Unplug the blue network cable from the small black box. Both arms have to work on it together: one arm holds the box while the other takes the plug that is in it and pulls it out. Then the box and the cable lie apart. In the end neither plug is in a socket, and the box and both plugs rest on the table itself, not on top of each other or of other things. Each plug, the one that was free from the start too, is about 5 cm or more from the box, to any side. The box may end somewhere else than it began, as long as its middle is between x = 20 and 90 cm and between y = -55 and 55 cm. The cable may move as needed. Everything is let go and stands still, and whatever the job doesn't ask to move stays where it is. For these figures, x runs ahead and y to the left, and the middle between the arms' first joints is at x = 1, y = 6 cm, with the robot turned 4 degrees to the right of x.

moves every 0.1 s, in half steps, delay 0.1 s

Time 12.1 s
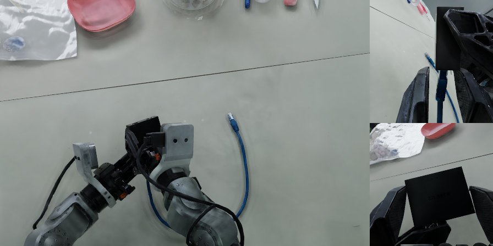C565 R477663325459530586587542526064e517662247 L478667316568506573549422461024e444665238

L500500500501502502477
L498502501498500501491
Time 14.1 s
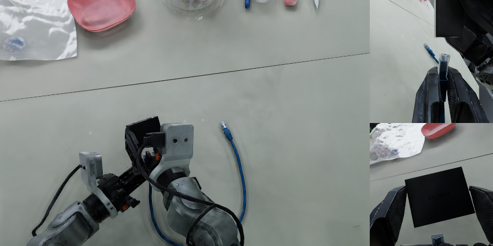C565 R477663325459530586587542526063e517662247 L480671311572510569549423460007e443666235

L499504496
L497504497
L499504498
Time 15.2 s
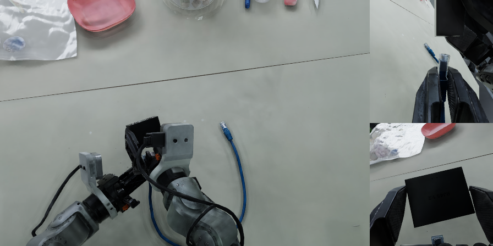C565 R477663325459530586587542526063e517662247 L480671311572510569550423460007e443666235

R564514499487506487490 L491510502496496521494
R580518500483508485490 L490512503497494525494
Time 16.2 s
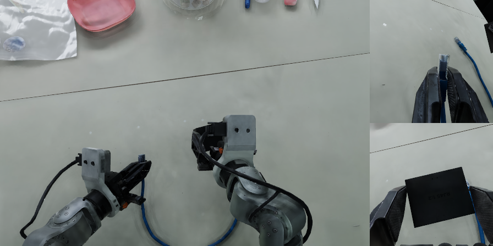C565 R509669324476555580596526511063e530659251 L477676312558537573576443468008e442665237

R587520499481508487490 L488508507499494527494
R585520500481508487490 L487510506497494525494
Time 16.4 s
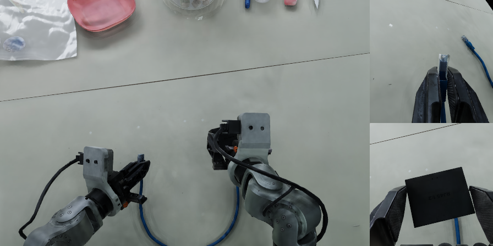C565 R516670324480560578597522508063e533658252 L476677313554542573581449469008e442665238

R584520499481508487490 L487510506496494527494
R587520499481510487490e555466504 L488510507497494528494
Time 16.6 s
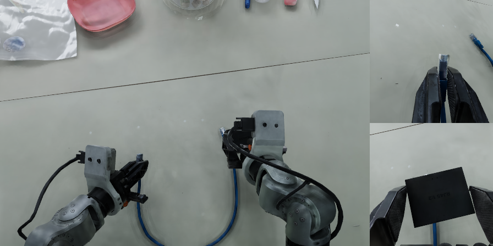C565 R523672324485565575598517505063e537656253 L475678313549547573585455471008e442665239

R588518498483510488490e555464501 L489510506499494527494
R584518499483510488490 L488510504499494527494
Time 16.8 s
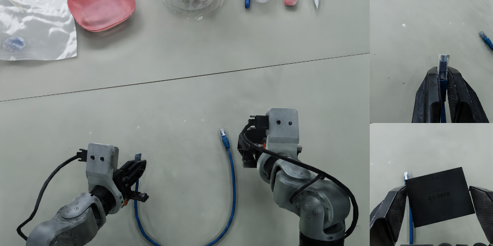C565 R531673324490569572599512502063e541653254 L474679314544551574589462473008e443664240

R578522498483508488490 L489508506497492525494
R581516501486510489490 L489506506499494524494
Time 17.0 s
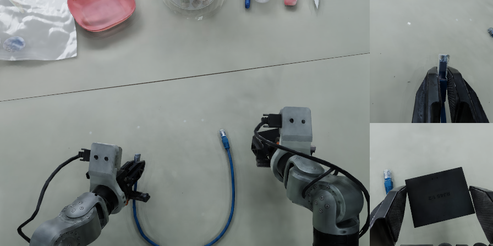C565 R537675324493573568600509500063e545650254 L473680314539555574592469475008e443664241

R565512501490510490490 L491504505498496517494
R544520500493508495490 L491508505500496516494
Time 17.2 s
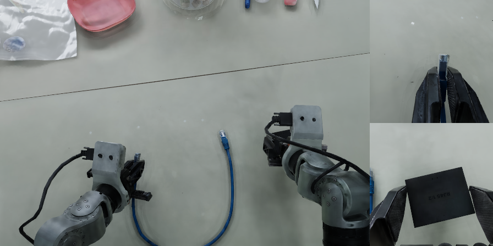C565 R542677324497576565600506498063e548647254 L473681314534558574594475476008e444664242

R531528500497506497490e514492491 L491512505500496513494
R530528502499506496490 L493514504499496511494
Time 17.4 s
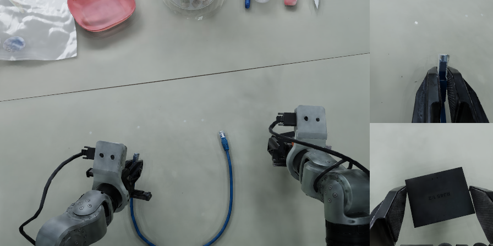C565 R544679324498577563600505498063e549646254 L472681315531560574595479477008e444663243

R527526499499506496490 L494510505499496508494
R518520500 L494508505501496507494
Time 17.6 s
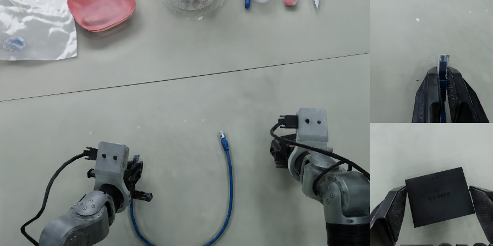C565 R546681324499578563600504497063e549646254 L472683315529561574596481478008e444663243

R523516499500506497490 L495506504501498507494
R526514500500506497490 L497504505502498506494
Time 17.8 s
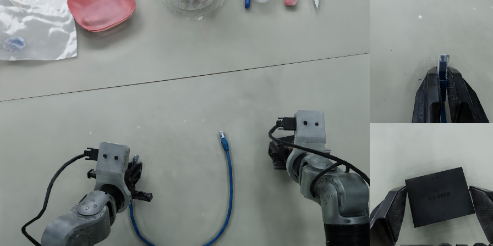C565 R545683324499578563600504497063e549647253 L472684315528562574596483478008e444663243

R524514498499506498490 L495506504501498507494
R524516498497506497490 L494504505502496506494
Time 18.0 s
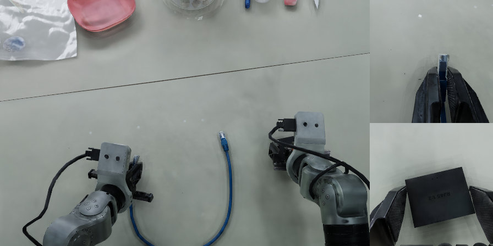C565 R546685324499578563600504497063e549647253 L472684315527562574596484478008e444663243

R524512498499506496490 L494502505
R523506499500506497490 L495500504
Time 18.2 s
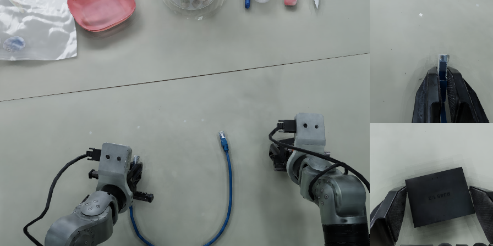C565 R546686324499578563600503497063e549647253 L471685315526562574597486478008e444663243

R522502498 L497502503
R520502496 L497500503
